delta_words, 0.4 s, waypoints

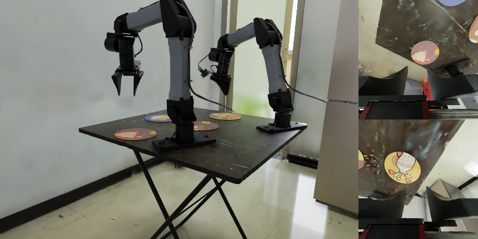R 241 173 1341, -14 99 2, 26 2 96, 56. L -202 134 1007, 0 99 15, 100 1 -3, 56. Camera 289, 0 23 97, 100 -1 0

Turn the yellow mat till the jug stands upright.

R left 23 down 70 away 5 tipnear 1 ccw 20 tipright 9 close 1 L right 45 up 104 away 41 tipaway 11 ccw 17 open 1
